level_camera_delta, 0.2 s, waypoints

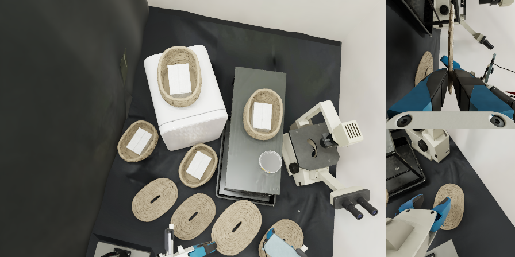R 363 1117 -159, 45 77 46, 77 -7 -64, 73. L 82 1059 -165, 93 14 33, 15 -99 1, 6. Camera 1232, 0 96 28, 100 0 0

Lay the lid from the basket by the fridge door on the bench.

R500500500500500500499 L525541484492500514495
